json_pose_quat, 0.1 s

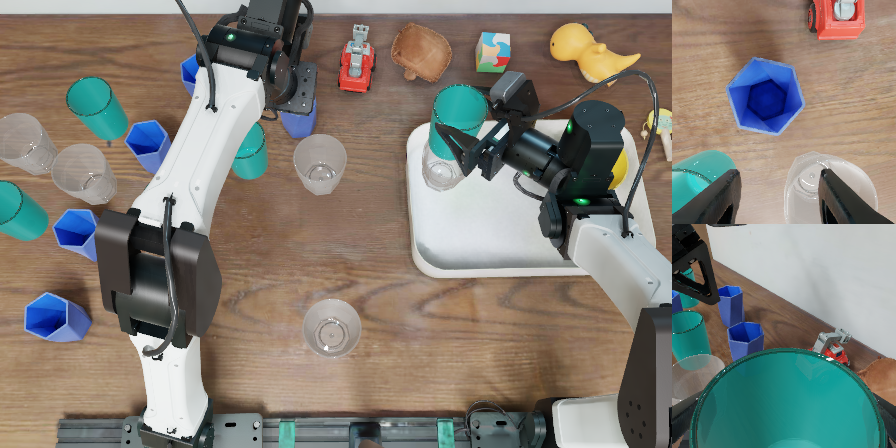R 427 -126 226, 66 73 -21, 74 -67 0, 73. L 483 109 182, 40 -14 -91, -19 -98 7, 38. Camera 35 51 906, 32 -1 -95, -1 -100 1
{"right": {"position": [0.427, -0.126, 0.226], "rotation": [0.254, -0.710, -0.317, -0.575], "gripper": 0.073}, "left": {"position": [0.483, 0.109, 0.182], "rotation": [0.054, 0.973, -0.086, 0.208], "gripper": 0.038}}

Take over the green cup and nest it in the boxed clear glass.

{"right": {"position": [0.429, -0.135, 0.218], "rotation": [0.271, -0.703, -0.320, -0.575], "gripper": 0.060}, "left": {"position": [0.505, 0.131, 0.158], "rotation": [0.021, 0.978, -0.018, 0.206]}}
